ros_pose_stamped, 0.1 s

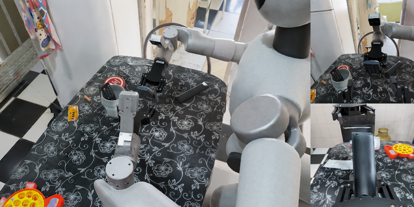R 375 31 245, -12 98 -16, 99 12 0, 40. L 345 168 325, 35 -92 -15, -93 -36 0, 70. Camera 68 611 916, 29 -60 -75, -90 -43 -1
right_pose: {position: {x: 0.3752, y: 0.0308, z: 0.2448}, orientation: {x: -0.507, y: -0.570, z: -0.429, w: 0.484}}
right_gripper: {position: 0.0395}
left_pose: {position: {x: 0.3446, y: 0.1682, z: 0.3249}, orientation: {x: 0.627, y: -0.430, z: 0.535, w: 0.369}}
left_gripper: {position: 0.0699}

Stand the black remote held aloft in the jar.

right_pose: {position: {x: 0.3671, y: 0.0734, z: 0.2641}, orientation: {x: -0.419, y: -0.552, z: -0.436, w: 0.574}}
right_gripper: {position: 0.0000}
left_pose: {position: {x: 0.3485, y: 0.1548, z: 0.3250}, orientation: {x: 0.614, y: -0.438, z: 0.535, w: 0.381}}
left_gripper: {position: 0.0705}
